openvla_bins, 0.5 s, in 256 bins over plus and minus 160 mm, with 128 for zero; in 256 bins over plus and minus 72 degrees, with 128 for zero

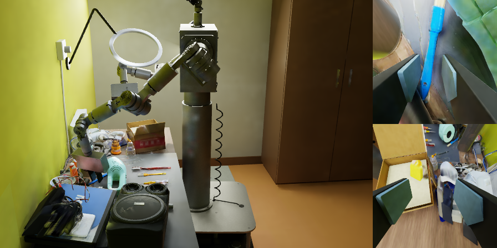R -339 -87 2237, 13 91 -39, -98 6 -17, 59. L -414 250 1844, 12 81 58, 92 12 -37, 28. Base. Camera 883, 0 -94 -34

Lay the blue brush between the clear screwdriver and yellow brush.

128 128 128 128 128 128 188 126 127 130 128 128 128 85 128 128 128
